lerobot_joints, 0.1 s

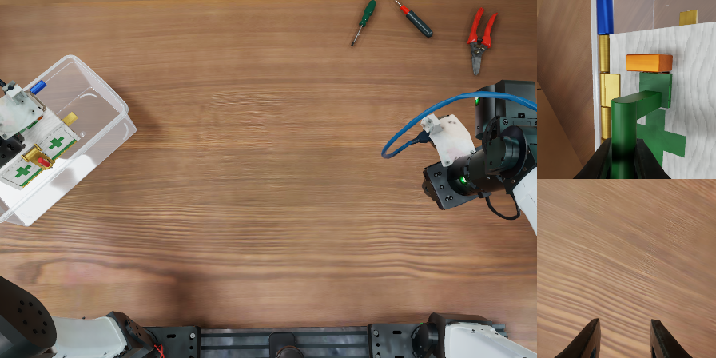R joints -3 78 61 -65 -4 -25, 253 -254 146, 16 7 -98, 37 -93 -1, 30. L joints 34 95 67 -24 8 82, 370 481 150, 58 23 -78, -56 -58 -59, 12. Camera 62 27 786, 31 0 -95, -2 -100 0
{"right_j1.pos": -2.8, "right_j2.pos": 78.0, "right_j3.pos": 61.5, "right_j4.pos": -64.7, "right_j5.pos": -4.3, "right_j6.pos": -25.2, "right_grip.pos": 32, "left_j1.pos": 34.0, "left_j2.pos": 95.4, "left_j3.pos": 67.2, "left_j4.pos": -24.2, "left_j5.pos": 8.2, "left_j6.pos": 81.6, "left_grip.pos": 13}

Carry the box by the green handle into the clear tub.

{"right_j1.pos": -2.8, "right_j2.pos": 78.0, "right_j3.pos": 61.5, "right_j4.pos": -64.7, "right_j5.pos": -4.3, "right_j6.pos": -25.2, "right_grip.pos": 32, "left_j1.pos": 34.0, "left_j2.pos": 96.1, "left_j3.pos": 63.5, "left_j4.pos": -21.6, "left_j5.pos": 8.2, "left_j6.pos": 81.6, "left_grip.pos": 0}
